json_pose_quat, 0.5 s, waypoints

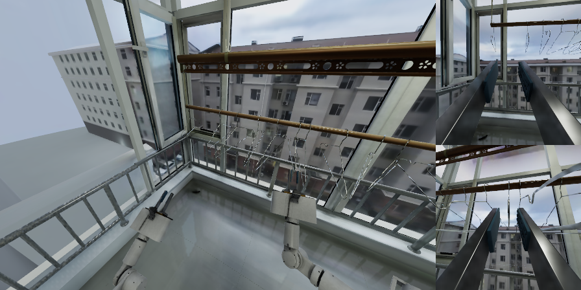R 527 -340 73, 72 -22 66, -31 -95 2, 23. L 541 243 -75, 85 -34 40, -38 -93 0, 28. Base. Camera 49 -1 470, 88 0 -47, 0 -100 0
{"right": {"position": [0.527, -0.340, 0.073], "rotation": [0.148, 0.411, -0.056, 0.898], "gripper": 0.023}, "left": {"position": [0.541, 0.243, -0.075], "rotation": [0.161, 0.536, -0.104, 0.822], "gripper": 0.028}, "base": [0.000, 0.000, 0.000]}

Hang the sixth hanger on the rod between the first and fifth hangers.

{"right": {"position": [0.530, -0.342, 0.079], "rotation": [0.148, 0.407, -0.058, 0.899], "gripper": 0.000}, "left": {"position": [0.541, 0.243, -0.076], "rotation": [0.162, 0.536, -0.103, 0.822]}, "base": [0.000, 0.000, 0.001]}
